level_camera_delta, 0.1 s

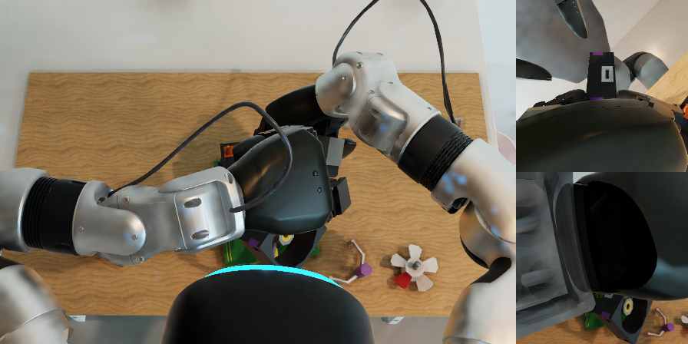R 27 666 249, -25 42 -88, -70 55 46, 30, tips -31 65 135, -30 102 127, -56 40 57. L 19 606 229, -5 92 40, 100 2 8, 39, tips 4 60 133, 6 108 136, 43 42 57. Camera 859, -1 92 38, 100 1 0

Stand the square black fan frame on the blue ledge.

R500500500500500500470i500500500m500500500 L505508488500509521496
